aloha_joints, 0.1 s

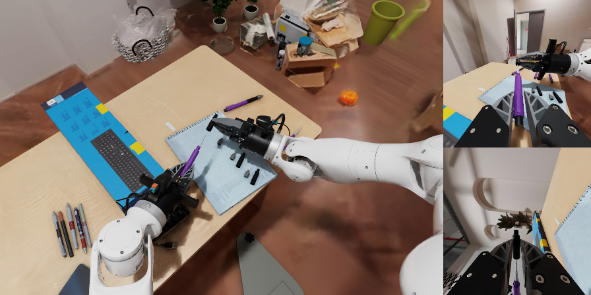R joints -64 -26 21 -79 150 2 47, 519 -273 147, 89 44 10, 13 -3 -99, 13. L joints 74 -82 -58 -86 -6 19 -36, 466 -148 130, 40 -87 -28, -91 -42 0, 14. Camera 155 2 763, 40 -34 -85, -64 -77 0
[1.286, -1.435, -1.013, -1.506, -0.102, 0.334, -0.624, 0.17, -1.109, -0.460, 0.371, -1.379, 2.615, 0.042, 0.817, 0.16]

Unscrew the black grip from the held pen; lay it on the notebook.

[1.283, -1.436, -1.015, -1.502, -0.101, 0.331, -0.623, 0.00, -1.109, -0.457, 0.373, -1.377, 2.619, 0.042, 0.818, 0.00]
